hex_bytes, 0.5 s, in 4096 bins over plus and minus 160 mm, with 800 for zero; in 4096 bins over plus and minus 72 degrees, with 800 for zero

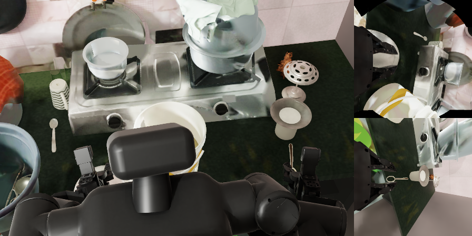R 387 1128 724, 11 59 80, 99 0 -13, 39. L -246 1155 734, -5 63 78, 97 -14 19, 42. Camera 1227, 0 77 63, 100 0 0

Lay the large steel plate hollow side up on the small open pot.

800800800800800800A084EF7193FC60BA3D39DA22
